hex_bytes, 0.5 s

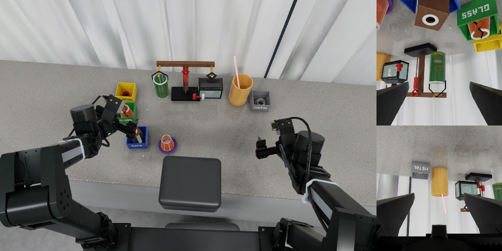R 280 736 326, -15 64 75, -98 0 -20, 84. L -215 739 407, 38 59 71, -88 1 47, 83. Camera 920, 0 89 45, 100 0 0

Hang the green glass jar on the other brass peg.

8008008008008008000078C77F96B971D84C751000
